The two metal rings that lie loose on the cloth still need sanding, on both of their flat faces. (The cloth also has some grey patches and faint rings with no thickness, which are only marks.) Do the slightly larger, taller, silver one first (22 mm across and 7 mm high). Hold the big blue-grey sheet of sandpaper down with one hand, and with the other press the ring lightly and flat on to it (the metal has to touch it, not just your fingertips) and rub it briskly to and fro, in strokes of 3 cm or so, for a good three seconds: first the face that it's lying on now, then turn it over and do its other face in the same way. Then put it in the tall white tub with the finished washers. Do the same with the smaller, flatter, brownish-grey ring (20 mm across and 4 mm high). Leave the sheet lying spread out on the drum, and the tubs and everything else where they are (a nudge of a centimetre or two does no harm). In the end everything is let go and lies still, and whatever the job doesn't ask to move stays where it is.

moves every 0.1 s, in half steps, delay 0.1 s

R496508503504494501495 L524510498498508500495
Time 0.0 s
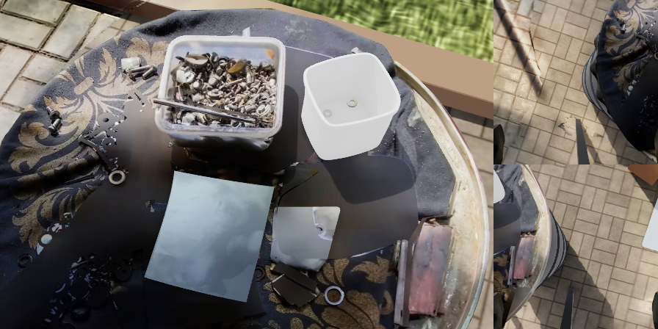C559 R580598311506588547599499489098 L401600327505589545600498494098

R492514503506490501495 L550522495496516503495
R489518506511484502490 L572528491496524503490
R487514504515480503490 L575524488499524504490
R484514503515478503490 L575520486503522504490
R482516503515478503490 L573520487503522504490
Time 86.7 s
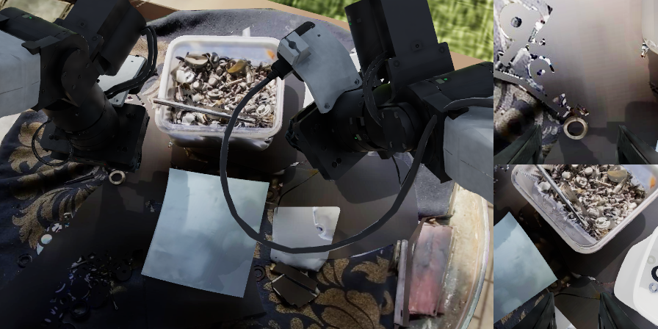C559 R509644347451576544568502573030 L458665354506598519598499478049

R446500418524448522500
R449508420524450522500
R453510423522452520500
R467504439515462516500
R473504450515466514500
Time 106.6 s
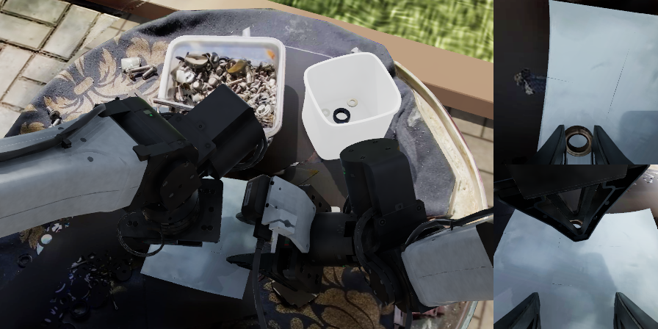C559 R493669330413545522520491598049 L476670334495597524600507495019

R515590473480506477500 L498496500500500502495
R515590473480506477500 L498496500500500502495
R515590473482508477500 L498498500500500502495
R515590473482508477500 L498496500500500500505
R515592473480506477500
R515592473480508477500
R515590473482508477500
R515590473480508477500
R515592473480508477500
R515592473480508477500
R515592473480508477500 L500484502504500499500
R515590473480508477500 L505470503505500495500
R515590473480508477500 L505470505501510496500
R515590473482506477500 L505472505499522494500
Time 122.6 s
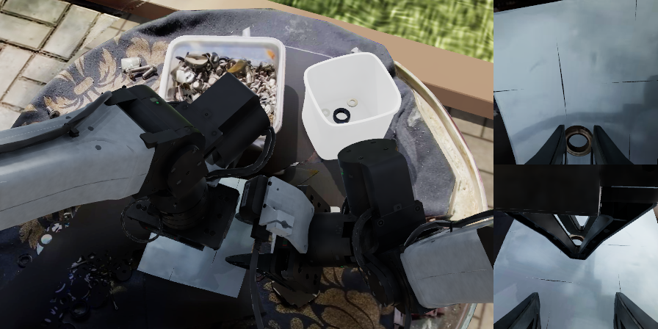C559 R494668329415547524522489597049 L482669334504598518593503463019

R495434515520504500500 L495426497524518477500
R494452511514502501500 L488448490516516487500
R503468504495502505500 L487454482518520487500
R511480496477502508500 L488452480523526480500
R510470490468500514500 L485440472528532477500
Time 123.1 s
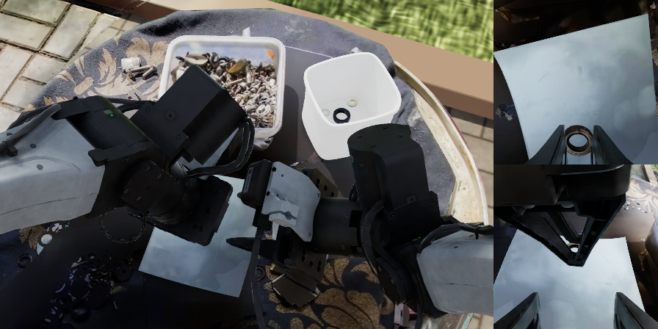C559 R494659330415544527523486596049 L482661334519593532588499453019

R509454494465500521500 L487432472530534474500
R501446494464498523500 L486438468530536474500
R497440492464498523500 L486444468528536475500
R494438491464498525500 L485448464528538477500
R494438491464498525500 L487448464528538477500
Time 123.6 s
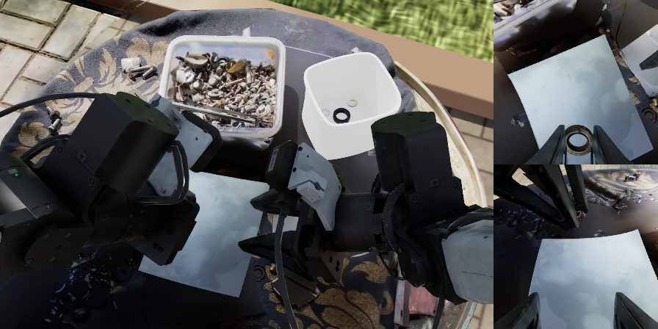C559 R497653326410540518524511597049 L480650331542578547577497436019

R494442489460498524500 L489450461528540477500
R494444489460498524500 L490452459528540475500
R494442489460498524500 L492452457528540475500
R494442487459498522500 L494452454530542474500
R494440487457498522500 L494452454530542474500
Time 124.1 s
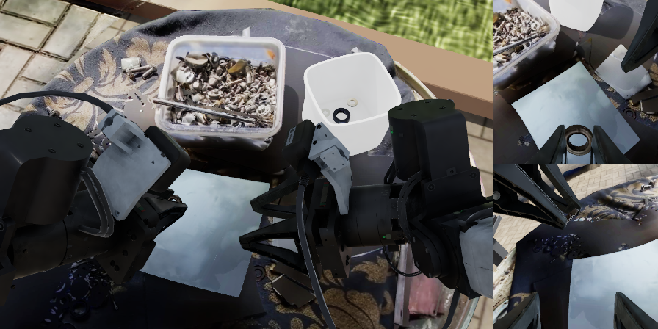C559 R497645323405530509520536591049 L479641327564558551562501421019

R494440487457498522500 L493456452530542476500
R494444487457498522500 L495456450530542476500
R493446485455498522500 L497456448530544476500
R494454479451498521500 L498456445530544476500
R497464472444496518500 L498456443530544476500
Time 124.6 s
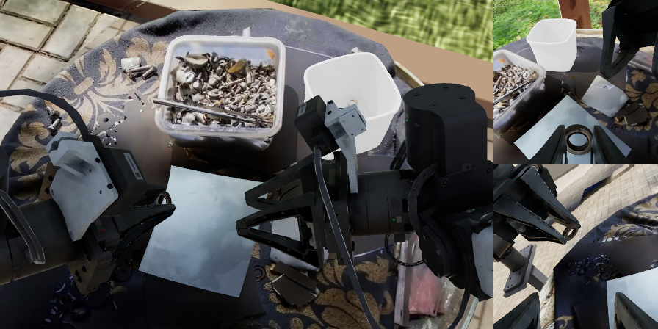C559 R496633321401516503512555583049 L478632323581535546545511412019

R497468472442496517500 L500456443532544474500
R495468472442496517500 L499458441532544474500
R493470473440496515500 L499462439530546476500
R489474474433496514500 L501466439527546479500
R485476474431496515500 L505472440527544481500
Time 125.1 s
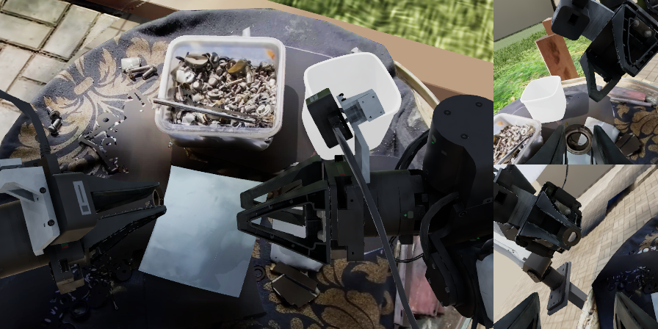C559 R496624316400502499501570571049 L478620317594507532529528408019

R482482479427496513500 L510480441525544481500
R473500487430496507500 L511494449516536489500
R471512495439498501500 L511506459505528495500
R472512501457502500500 L510506466502520498500
R475508507472504501500 L511502470502518498500
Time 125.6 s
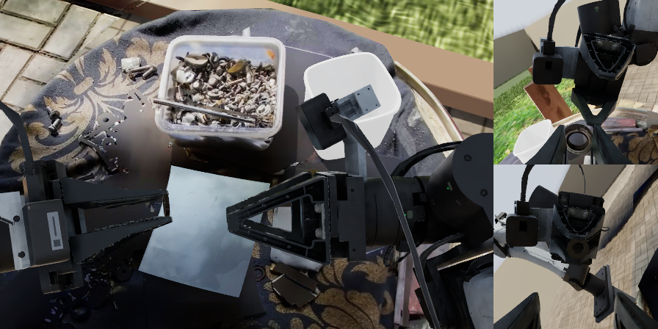C559 R493618311400495494493586550049 L481616313599494516517540410019

R477506508480506502500 L511498474501516496500
R477504508484506501500 L513494473501516496500
R477502508484506501500 L515492473501514496500
R479502510488506500500 L512488475501512496500
R486502511488508500500 L507488480501510496500
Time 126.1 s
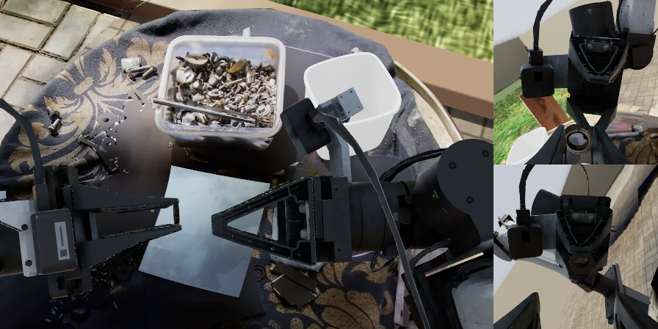C559 R490618310400494494492589545049 L483616311599492512514542410019

R488502512492508501500 L503488483500510498500
R490500512494506501500 L503490483500508498500
R490502510494506501500 L503488483500508498500
R490502510494506501500 L503488483500508498500
R490502510494506501500 L503488483500508498500
R492502510494504501500 L503488483500508498500
R492502510494504501500 L503488483500508498500
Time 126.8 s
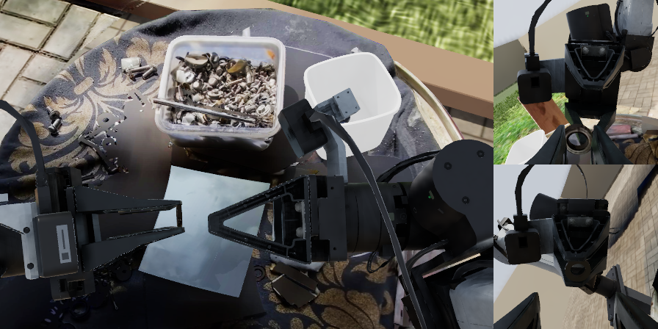C559 R490618310400494495492590543049 L484616311599492511513542410019

R492502510494504501500 L501488486500508498500
R490504510496504501500 L500488490
R492504510496504501500 L499488494
R492502510496504501500 L499490496
R490504510496504501500 L499490496
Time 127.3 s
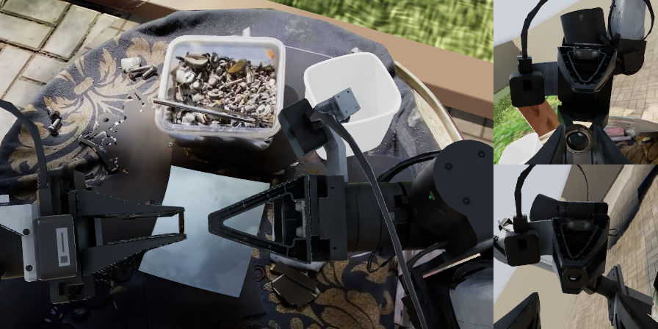C559 R490618310400493495492590543049 L484616309599492508510540409019

R490504510496504501500 L497490496
R492504510496504501500 L498490498
R490504510496504501500 L498490498
R490504510494504501500 L498490498
R492504510494504501500 L498490498
R492504510494504499500 L498490498
R490506510494504499500 L498490498
R490506510494504499500 L498492498
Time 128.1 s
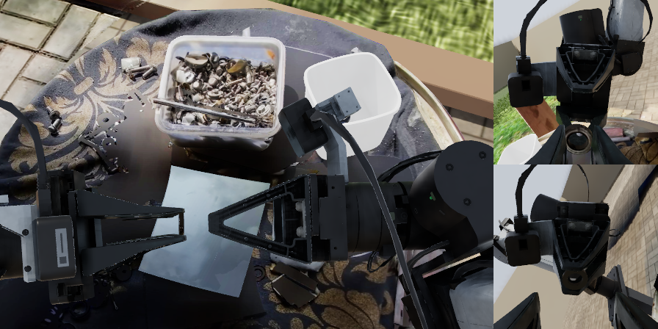C559 R490618310400493495492590542049 L484616309599492507510541409019

R492502510496504501500 L500494500
R492502510
R490504510496504501500
R490504510496504501500
R492504510496504501500
R488498502496502501500 L503498495
R485494497496500503500 L504498491502502500500
R484490493494498503500 L506500489
R486490490494496503500 L506502491500504500500
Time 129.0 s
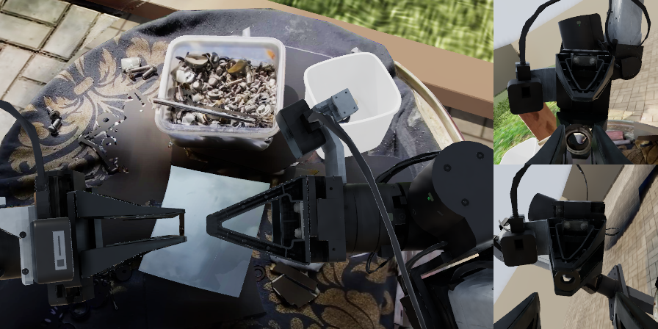C559 R489617309400493494491590543049 L484615308599491506509541409019

R489492494494498503500 L505504493
R486496492494498501500 L506504491500504500500
R482500491494496499500 L510504486500504500500
R482500489494496499500 L512506486498506502500
R484500493 L506506491
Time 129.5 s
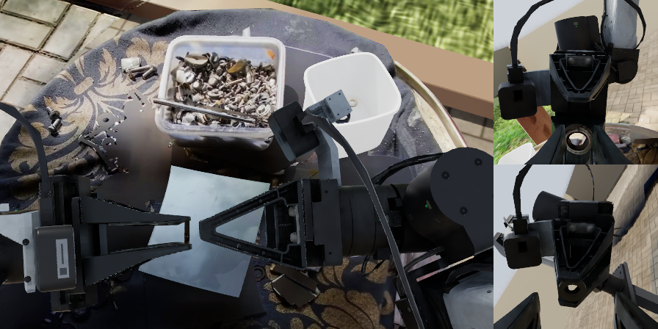C559 R488616308401492492489590542049 L486614306600491503507542409019

R487500498 L503504495
R490502500 L502502498
R490502502
R490502502 L502502498
R490502502 L502502498
R490502502 L502502498
R490502502 L502502498
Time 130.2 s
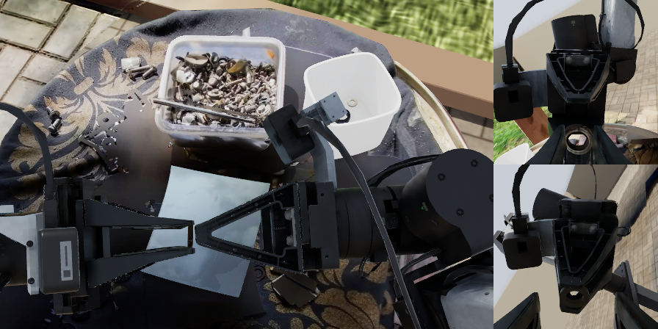C559 R487616307401492491489590542049 L486615306600491503506541409019

R492500503 L502502498
R495500505 L502502498
R497498507 L502502498
R498498509
R498498509
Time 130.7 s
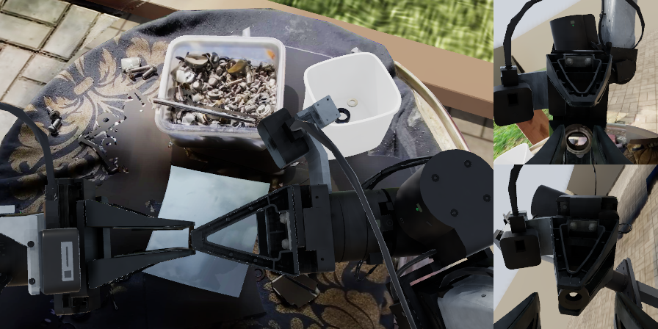C559 R487616306401492490489591541049 L486615305600492502506541409019

R498498509
R498498509
R498498509
R499498506
R499498504
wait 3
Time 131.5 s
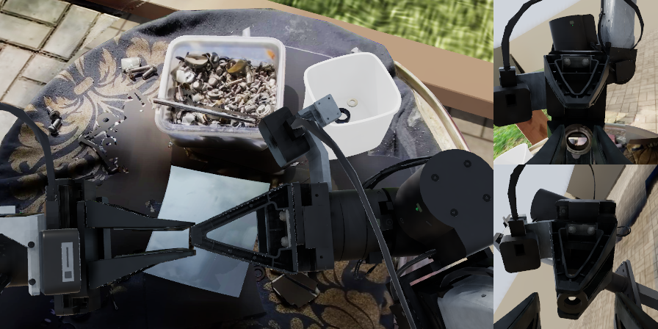C559 R486616307401492491489591540049 L486615305600492502506541409019

R498500500
R496500499
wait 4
L498500502
L497500505500498500500
L497500505
L497500505
L497500505
L497500505
L497500505
hold
hold
L496500503
L495500507500496500500
L495500507
L495500507
L497502505
L497502505
L497502505
L497502505
L497502505
L498502502
L498502502
L498502502
L498502502
L498502502
L498502502
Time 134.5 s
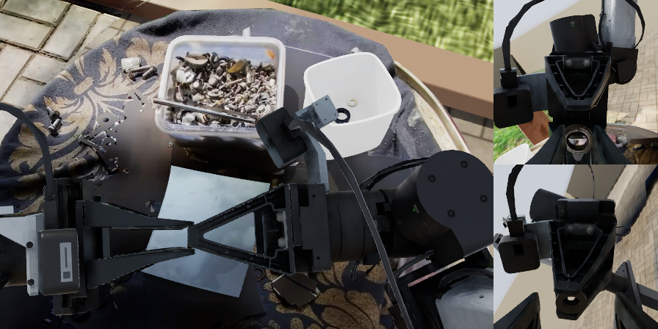C559 R486616307401492491489591540049 L486615306600491503507542409019

L498504502
L498504502
L498504502
L498504502
L498504502
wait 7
R500500500500498500495
R500500500500498500495
R502500500500498500490
R502502500500498500490
R502504500498498500490
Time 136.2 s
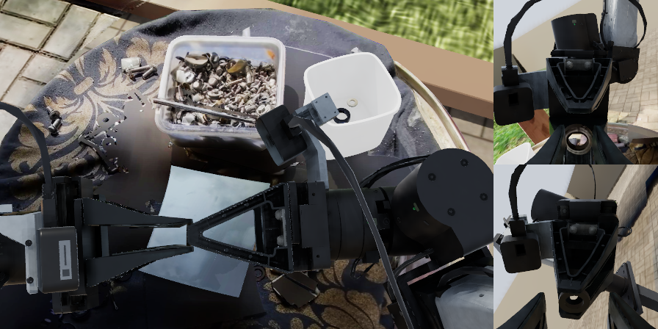C559 R486616307401492491489591541037 L486615306600491503507542409019

R502504500498498500490
R502504500498498500490 L500504498
R502506500498498498490 L500504498
R500506500498498498490
R502506500498498498490
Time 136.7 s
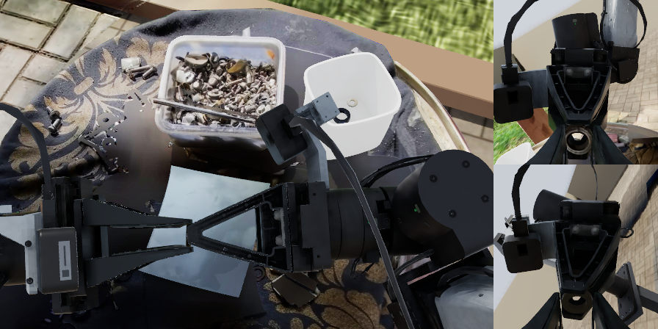C559 R486615307401491491489591541019 L486615306600491503507542409019

R502504500498498500490
R502504498498498500491
R502506500498498498495
R502504500498500498495
R502504500498500500495
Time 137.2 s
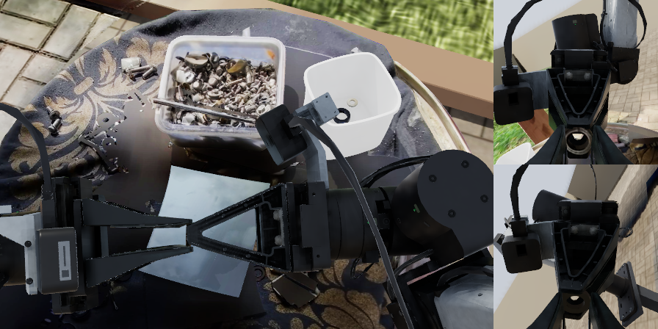C559 R486616307401491491489591541018 L486615306600491504507542409019

R502502498500500500505
hold
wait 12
L500500500500502500531
L500500500500502500531
L500498500502502498516
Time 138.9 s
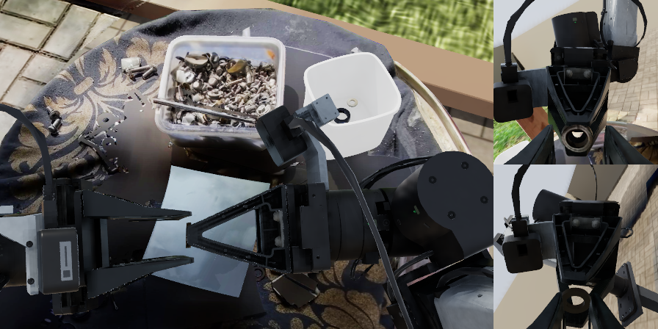C559 R486616307401491491488590541018 L486615306600492504507541409048

hold
hold
hold
hold
hold
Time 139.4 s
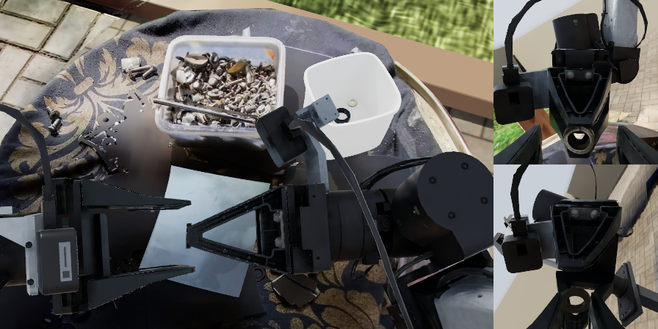C559 R486616307401491491489591541018 L486615306600491504507542409049

L480498500
L461496497
R505508505493504493500 L453504500497500507500
R508512509488510488500 L456502502498502511500
R510512512487518484500 L465514510500504512500
